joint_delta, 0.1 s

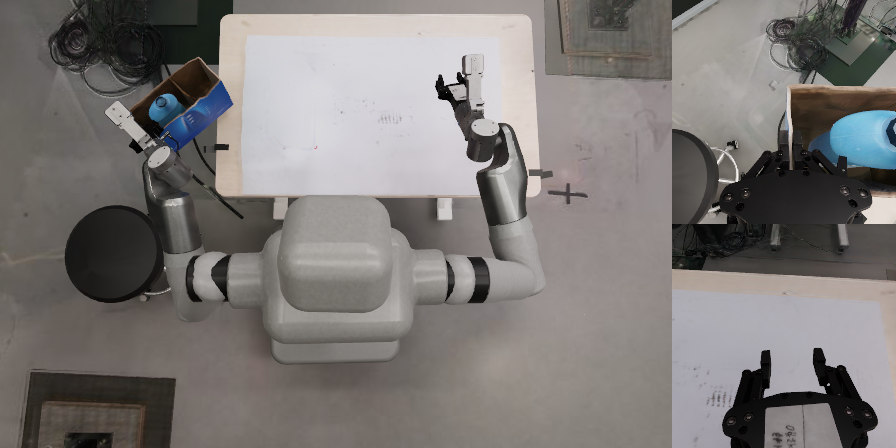R joints 0 44 -4 -115 56 47 -18, 512 -295 213, 83 11 -55, 14 -99 1, 41. L joints 13 22 -19 -123 -65 49 63, 379 498 191, 56 56 -61, 71 -70 0, 4. Camera -10 7 1323, 13 -1 -99, 1 -100 1

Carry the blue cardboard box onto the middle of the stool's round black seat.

R500500500500500500500501 L531492450490494498498496
